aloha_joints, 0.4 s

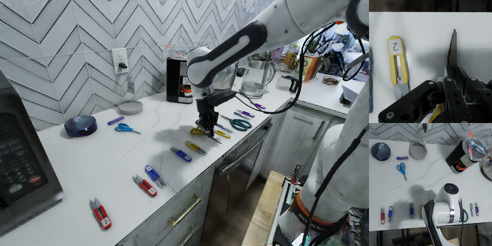R joints 4 -2 -13 -131 -1 111 -2, 409 -71 32, -35 4 -94, 13 99 -1, 12. Camera 152 512 478, 48 -70 -53, -81 -59 5
[0.064, -0.038, -0.229, -2.292, -0.012, 1.942, -0.038, 0.13]

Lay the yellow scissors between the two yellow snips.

[0.065, -0.031, -0.229, -2.303, -0.008, 1.964, -0.035, 0.00]
